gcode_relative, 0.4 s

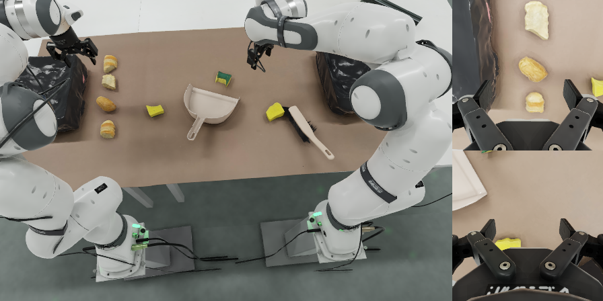R 568 -170 158, -1 0 -100, 70 -71 0, 88. L 563 493 204, 0 1 -100, 7 -100 -1, 86. Camera -167 13 974, 41 -2 -91, -7 -100 0

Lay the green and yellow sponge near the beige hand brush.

T1 G91 G1 X6.6 Y42.7 Z-52.9 A0.5 B0.2 C13.1 S87.6
T2 G91 G1 X1.9 Y0.1 Z-0.4 A0.0 B0.0 C0.0 S86.5
